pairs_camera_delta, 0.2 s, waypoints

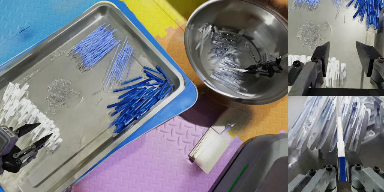R 459 -113 1078, -63 10 77, 15 -96 25, 11. L -243 83 575, 42 -33 85, 78 61 -14, 39. Camera 734, 1 -25 -97

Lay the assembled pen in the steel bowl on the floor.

R: position x=+0 y=+0 z=-1 rotation rx=+0.0 ry=+0.1 rz=+0.0 grip=-11 | L: position x=+0 y=+0 z=+0 grip=+1
